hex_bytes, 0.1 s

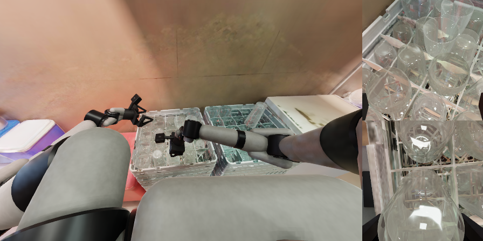R -47 546 313, -34 94 -2, -4 0 100, 59. L -193 444 478, 70 53 49, 58 -1 -82, 89. Base. Camera 1410, 0 71 70, 100 0 0

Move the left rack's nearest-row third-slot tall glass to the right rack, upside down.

8487FC745800800800CD8800800800800800800001800800800
